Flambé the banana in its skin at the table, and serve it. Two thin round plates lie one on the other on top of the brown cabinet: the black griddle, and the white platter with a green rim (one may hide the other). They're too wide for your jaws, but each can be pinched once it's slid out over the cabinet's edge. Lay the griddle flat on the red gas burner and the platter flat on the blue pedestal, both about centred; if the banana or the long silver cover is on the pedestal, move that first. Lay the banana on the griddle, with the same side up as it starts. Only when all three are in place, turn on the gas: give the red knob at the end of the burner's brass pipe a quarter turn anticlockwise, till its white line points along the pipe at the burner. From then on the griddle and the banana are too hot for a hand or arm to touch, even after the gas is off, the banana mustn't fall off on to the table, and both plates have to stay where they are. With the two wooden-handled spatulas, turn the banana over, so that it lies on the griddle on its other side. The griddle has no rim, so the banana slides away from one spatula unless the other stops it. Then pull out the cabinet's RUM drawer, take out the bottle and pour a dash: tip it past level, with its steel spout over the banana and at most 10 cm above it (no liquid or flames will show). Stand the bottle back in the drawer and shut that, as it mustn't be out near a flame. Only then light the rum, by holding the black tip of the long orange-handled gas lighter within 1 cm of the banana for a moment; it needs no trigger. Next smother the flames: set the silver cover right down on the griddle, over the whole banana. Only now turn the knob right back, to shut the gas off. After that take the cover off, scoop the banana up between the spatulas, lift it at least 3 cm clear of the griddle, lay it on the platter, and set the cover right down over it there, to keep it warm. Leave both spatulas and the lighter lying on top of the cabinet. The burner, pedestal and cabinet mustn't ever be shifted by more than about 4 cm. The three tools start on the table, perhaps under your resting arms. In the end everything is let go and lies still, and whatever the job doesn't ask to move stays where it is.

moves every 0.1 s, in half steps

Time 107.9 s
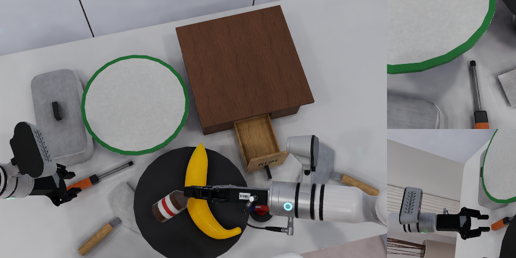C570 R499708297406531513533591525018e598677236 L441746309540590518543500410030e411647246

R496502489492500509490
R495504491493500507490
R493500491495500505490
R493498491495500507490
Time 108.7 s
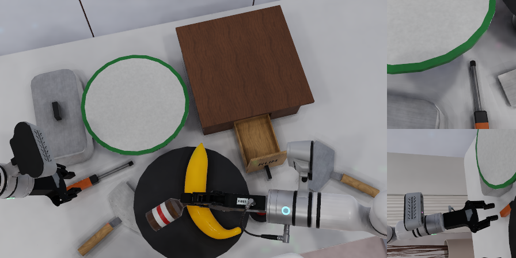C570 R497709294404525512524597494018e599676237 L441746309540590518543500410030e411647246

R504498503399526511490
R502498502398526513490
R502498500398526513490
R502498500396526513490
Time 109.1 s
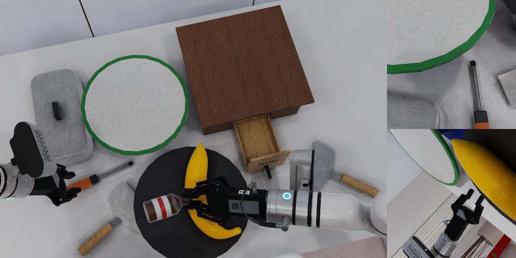C570 R497709294404524512507564424018e603675239 L441746309540590518543500410030e411647246

R502498500442514507490
R502498502489502502490e498502500
Re493504495
hold
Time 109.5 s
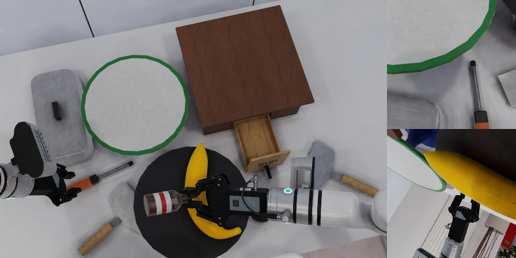C570 R498709295404524511503553415018e603674239 L441746309540590518543500410030e411647246

hold
hold
R500500498544490493490
R500500498589478489490
R498498500603474489490
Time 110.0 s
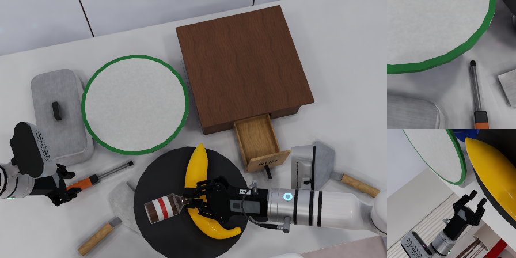C570 R498709294404525512515583446018e602675238 L441746309540590518543500410030e411647246

R496498497601474489490
R496498497602474487490
R498500500602474487490
R498498500558486493490
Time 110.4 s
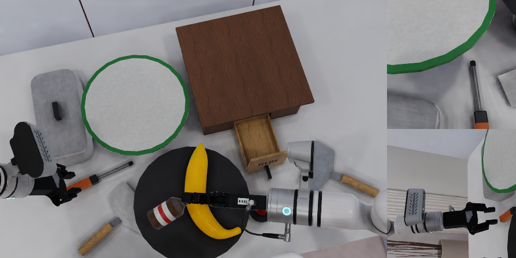C570 R498709294404525512527595517018e599677236 L441746309540590518543500410030e411647246

R498500498512496500490
hold
hold
R500496502
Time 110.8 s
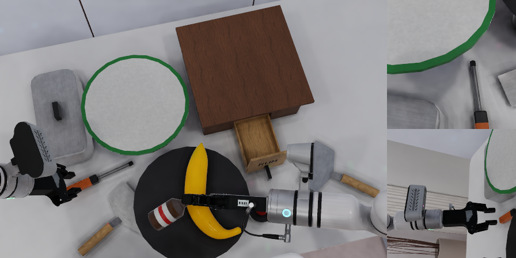C570 R498710294404525512527594520018e598677236 L441746309540590518543500410030e411647246

hold
hold
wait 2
R503498505501500496490
R506494511503500492490
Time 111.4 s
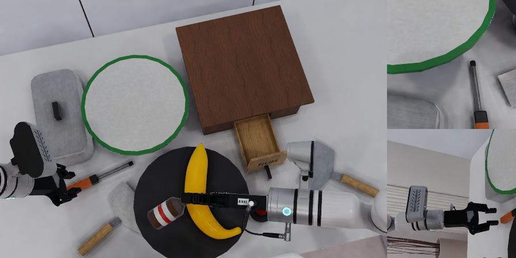C570 R498708295404526512528594520018e599676237 L441746309540590518543500410030e411647246

R516492527511500484490
R524490538514500476490
R532484550519500469490
R535482555522500463490
